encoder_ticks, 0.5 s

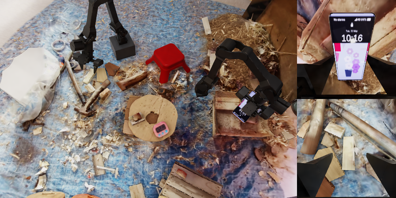R joints -72 98 32 -1 -13 -27, 305 -333 64, 42 16 -90, 35 -94 -1, 86. L joints 132 92 63 -65 -12 96, -38 577 178, -22 -8 -97, -11 -99 11, 78. Camera 706 525 1141, -39 -33 -86, -65 76 0
1224,3161,2409,2039,1900,1743,86,3549,3100,2765,1306,1908,3143,78

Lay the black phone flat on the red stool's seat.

1224,3161,2409,2039,1900,1743,86,3447,3103,2787,1293,1913,3159,38
